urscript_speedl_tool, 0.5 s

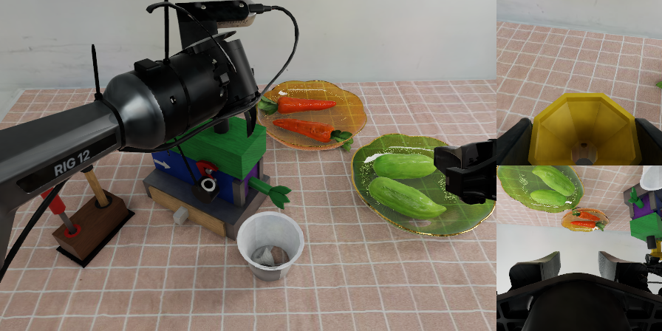R 221 258 265, -14 53 84, -99 0 -16, 51. L -89 289 459, -26 54 80, 96 8 26, 56. Camera 529, -2 71 70, 100 3 0

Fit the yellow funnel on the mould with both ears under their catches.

speedl(in_tool([0.000, 0.000, 0.000, 0.00, 0.00, 0.00]), a=5) # right
rq_move(124) # right
speedl(in_tool([-0.001, 0.000, 0.000, 0.00, 0.00, 0.00]), a=5) # left
rq_move(217) # left
